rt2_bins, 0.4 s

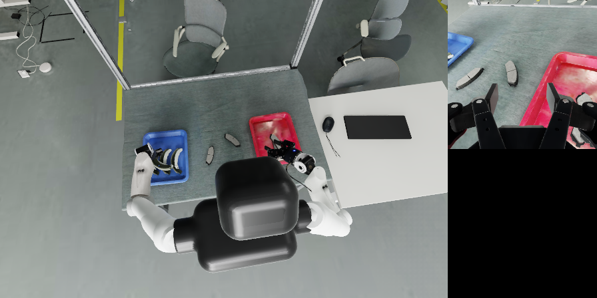R 377 -210 196, 69 54 -49, 51 -83 -22, 62. L 426 407 51, 16 6 -99, -36 93 0, 34. Camera -34 47 1260, 36 -2 -93, -11 -99 -2

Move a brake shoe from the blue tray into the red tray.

0 124 167 131 149 96 151 75 128 128 140 128 128 128 255
